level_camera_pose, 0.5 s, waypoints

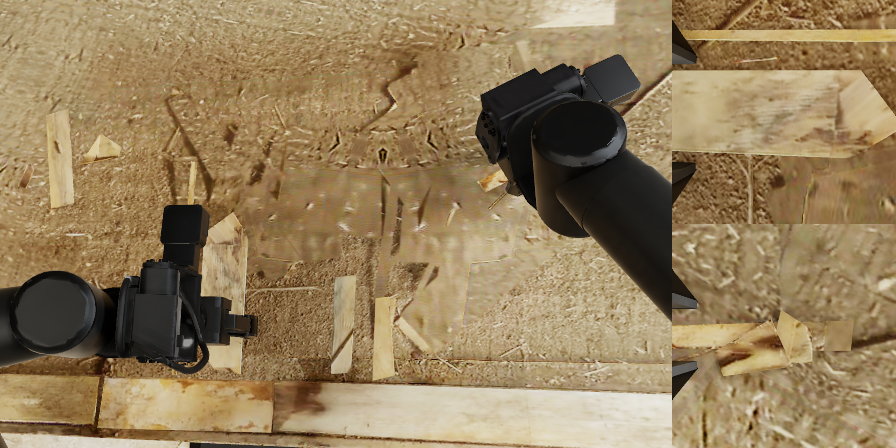R 113 833 272, 0 100 0, 43 0 -90, 39. L -268 842 71, 0 100 0, 100 0 -1, 73. Camera 853, -13 96 24, 99 13 0
R528708318500600500543500410039 L433710268500600500600500499073

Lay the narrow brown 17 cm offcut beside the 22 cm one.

R528711318500600500543500410040 L433710268500600500600500499074
